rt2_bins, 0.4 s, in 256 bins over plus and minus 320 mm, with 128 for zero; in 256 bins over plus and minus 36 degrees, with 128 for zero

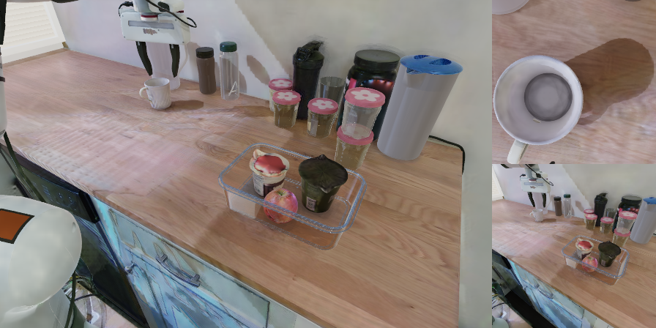R 624 301 152, -1 0 -100, 23 -97 0, 79. Camera -9 -356 463, 69 39 -61, 49 -87 0

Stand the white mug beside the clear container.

0 123 150 126 129 128 131 0
